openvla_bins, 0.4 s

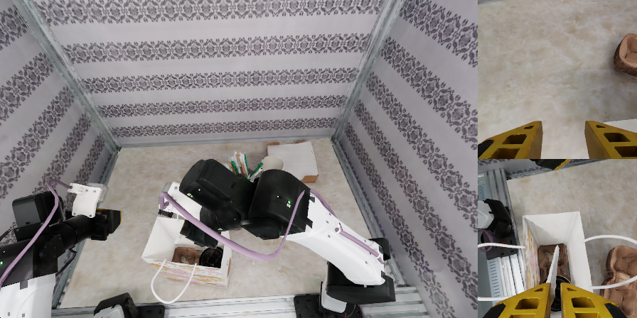R -106 138 469, -65 34 68, 22 -77 59, 5. L -350 149 601, 10 -8 99, 99 8 -9, 30. Camera 849, -2 -63 -77

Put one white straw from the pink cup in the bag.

111 147 157 124 145 115 3 128 128 128 128 128 128 84
